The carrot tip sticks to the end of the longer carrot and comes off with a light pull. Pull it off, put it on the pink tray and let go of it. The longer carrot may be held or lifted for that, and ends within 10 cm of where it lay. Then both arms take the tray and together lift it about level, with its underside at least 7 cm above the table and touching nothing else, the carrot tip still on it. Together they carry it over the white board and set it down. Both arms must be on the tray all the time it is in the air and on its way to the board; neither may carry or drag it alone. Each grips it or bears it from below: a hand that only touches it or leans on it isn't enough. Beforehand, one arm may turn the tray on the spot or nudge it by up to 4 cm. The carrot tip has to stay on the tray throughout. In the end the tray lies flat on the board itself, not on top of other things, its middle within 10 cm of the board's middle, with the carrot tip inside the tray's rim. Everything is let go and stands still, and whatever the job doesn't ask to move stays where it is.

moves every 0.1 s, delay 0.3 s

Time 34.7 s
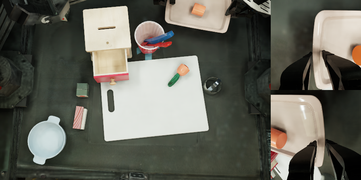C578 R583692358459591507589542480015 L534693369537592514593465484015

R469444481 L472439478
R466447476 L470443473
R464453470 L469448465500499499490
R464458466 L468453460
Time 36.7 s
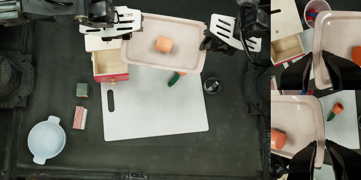C578 R547653308459591507590542485015 L498653317535592518594467490015

R494522469 L503519460
R494523469501498501490 L504521461501500498490
R495525471 L505524463
R495527472 L506526465
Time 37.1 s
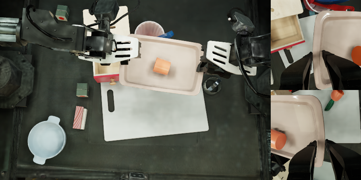C578 R546659295458591506590542486015 L497659303535592518594466491015

R495528473502498500490 L506527467
R494530475 L506530469
R494532477 L506531471
R494532479503499501490 L505532473501501499490
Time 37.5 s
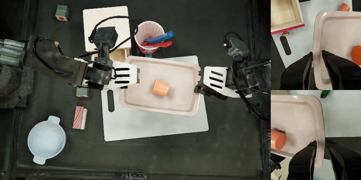C578 R546667283459591504590542487015 L496666290535592518594466492015

R492535483503499501490 L504534477
R491538488503499502490 L502537481
R490533493502500502490 L502534487
R489534500 L500535494
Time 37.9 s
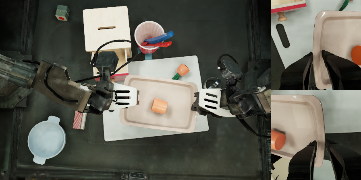C578 R546678272459591504591541488015 L496677279535592519594466492015

R487537506 L498539500
R486538509 L498539502
R488535512 L498536505
R488529514 L499531508
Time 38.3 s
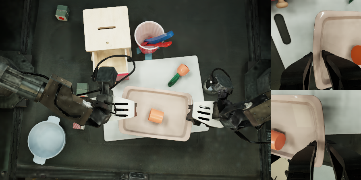C578 R544690267459591504590541488015 L494689274535592519594466492015

R489525515 L500526508
R491520515 L501522509
R492516515 L502518509
R493513514 L502515508
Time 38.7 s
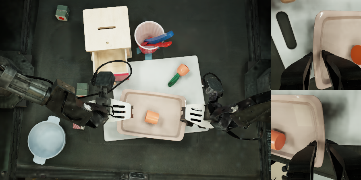C578 R542702268459591504590541489015 L492701275535592518594466492015

R493509513 L503512507
R494508512 L503511506
R494507511 L504510506
R494508511 L504510505
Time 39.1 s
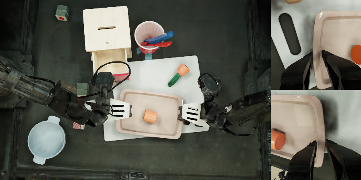C578 R541708269459591505590542489015 L491706276535592519594466492014

R494508511 L504510505
R494505511 L504508505
R494503511 L504505504
R495503510 L504505504
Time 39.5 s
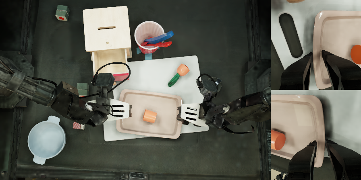C578 R541710269459591505590542489015 L491709276535592519594466492014

R494503510 L504504504
R494503511 L504504504
R494503511 L504504504
R494503511 L504504504
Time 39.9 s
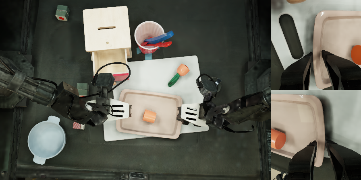C578 R541711269458591505590542490015 L491710277536591519593465491015

R494503511 L504504504
R494503511 L504504504
R495503511 L504504504
R494503511 L504504504
R494501511501501500518 L504502504500500499518
R494500511501501500518 L504501504500500499518
R496498510501502500514 L503499504500500500514
R501497508 L499498506
R503491508 L496491506
R505483506 L494485507
R507469504 L491471506
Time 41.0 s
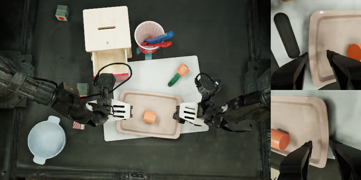C578 R540710270458590505590543489031 L493709276537591518593464491031

R510458503 L487461506
R510449501500500501531 L486452505501499500531
R510445500500500501531 L487449504501499501531
R506464500500500500518 L491467501501500501518
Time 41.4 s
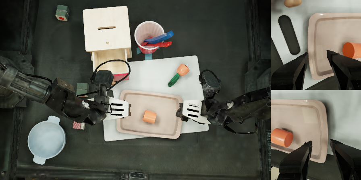C578 R542703272458591506590542489032 L491702277537591518593464491031

R503483500 L494487500
R500496501 L497500500
R499497500 L498502500
R498498501 L498501500
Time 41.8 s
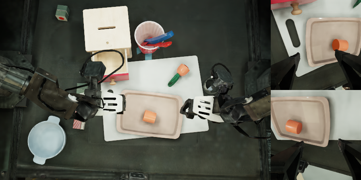C578 R545689272458591506590542488061 L488687278537591519593463492061

R498498501 L498501500
R498498501 L499501501
R499499501
hold
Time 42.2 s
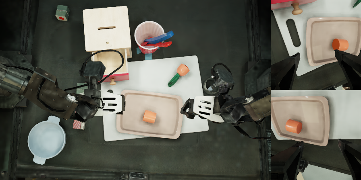C578 R545688271459591506590542488061 L488687278537591519593464492061

hold
hold
hold
hold
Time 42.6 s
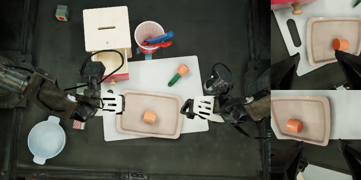C578 R545688271458591506590542489061 L487687278537591519593464491061

hold
hold
hold
hold
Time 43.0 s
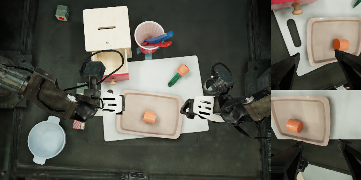C578 R545688271458591506590542489061 L487687278537591519593464491061

hold
hold
hold
hold
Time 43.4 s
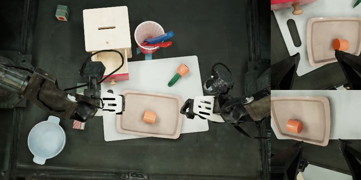C578 R545688271458591506590542489061 L487687278537591519593464491061

done
